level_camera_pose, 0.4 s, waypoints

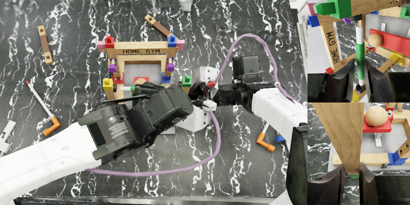R 88 707 257, -96 27 2, 2 0 100, 20. L 1 579 240, 28 68 68, 2 70 -71, 14. Camera 803, 2 94 34, 100 -2 0
R522677314404527502502500600020 L500645310528568568502570429014

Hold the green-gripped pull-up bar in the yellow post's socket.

R522677314404526502502500600008 L500643311528565570505572431000
